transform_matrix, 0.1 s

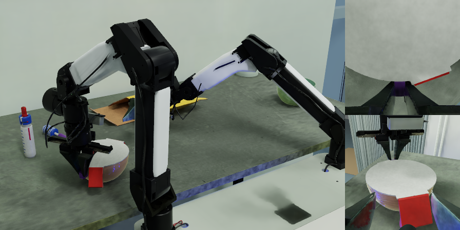R 342 182 119, -34 92 -17, 94 35 1, 59. L 243 379 64, 1 -2 -100, -81 -58 0, 10. Camera -640 667 592, 78 -49 -38, -53 -85 0
right matrix: -0.068 0.937 -0.342 0.342 0.157 0.349 0.924 0.182 0.985 0.009 -0.171 0.119; gripper: 0.059
left matrix: 0.581 -0.814 0.015 0.243 -0.813 -0.582 -0.022 0.379 0.026 0.001 -1.000 0.064; gripper: 0.010

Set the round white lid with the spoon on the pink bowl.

right matrix: -0.069 0.938 -0.341 0.342 0.157 0.347 0.925 0.182 0.985 0.010 -0.171 0.119; gripper: 0.060
left matrix: 0.579 -0.815 0.018 0.244 -0.815 -0.580 -0.019 0.380 0.025 -0.004 -1.000 0.061; gripper: 0.000
